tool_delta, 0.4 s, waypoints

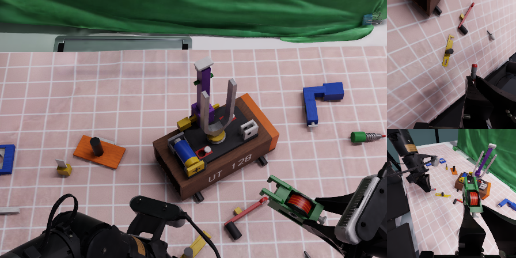R 169 651 235, -66 60 46, 53 -6 84, 32. L -23 758 176, 47 88 2, 81 -42 -41, 9. Camera 861, 0 87 49, 100 0 0

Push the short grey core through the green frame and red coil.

R500500500500500500468 L525593462462506487491
